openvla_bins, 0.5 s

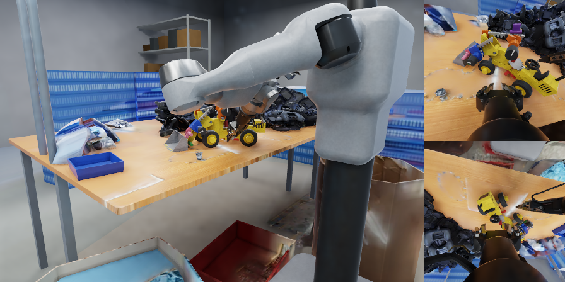R 151 -148 1201, -46 72 52, -54 24 -81, 65. L 77 -7 1129, -30 57 76, 76 -34 55, 27. Camera 295, 0 -97 -23

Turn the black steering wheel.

127 139 132 119 123 121 193 128 128 128 128 128 127 80
